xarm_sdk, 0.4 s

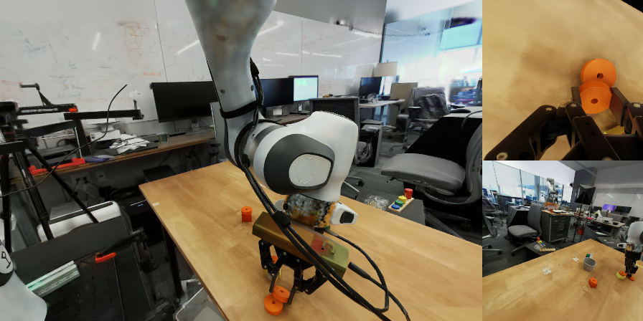R 428 -128 23, -26 8 -96, -42 89 18, 36. Camera 205 -357 403, 51 80 -31, 83 -55 -6
arm.set_servo_cartesian([428.2, -127.6, 23.0, 169.2, -11.6, -152.7])
arm.set_gripper_position(344)

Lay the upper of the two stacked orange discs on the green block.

arm.set_servo_cartesian([458.8, -117.6, 79.2, 169.8, -9.9, -153.1])
arm.set_gripper_position(0)
